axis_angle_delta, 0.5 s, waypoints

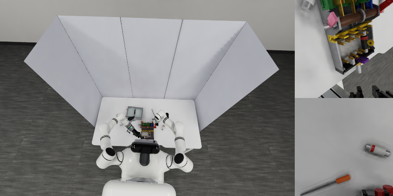R 416 -102 102, 14 1 -99, -99 -4 -14, 31. L 249 72 118, -36 -56 -75, -12 -76 63, 26. Camera -82 -11 1504, 50 2 -87, 6 -100 1

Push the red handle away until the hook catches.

right position: -1.6 0.1 3.3; rotation: 0.93 -0.37 0.03 0.2; gripper: 3.0
left position: 0.0 0.0 0.0; rotation: -0.74 0.66 -0.14 0.2; gripper: 2.5
